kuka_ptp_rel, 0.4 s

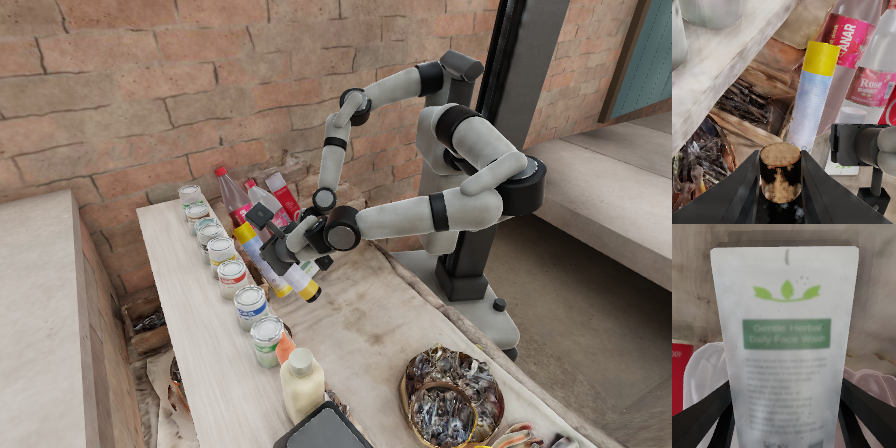R joints -82 -12 -112 -68 0 28 -63, 433 31 69, 21 -41 -89, 63 75 -19, 61. L joints -45 86 -45 -111 79 20 -33, 481 253 275, 52 -66 -54, -64 -72 28, 25. Camera 393 884 770, -8 -82 -56, -99 10 0

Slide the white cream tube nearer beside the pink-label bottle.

R: PTP_REL {A1 -1.67, A2 0.51, A3 0.51, A4 -2.03, A5 0.70, A6 0.61, A7 -0.26}
R: GRIP(20.8)
L: GRIP(0.0)
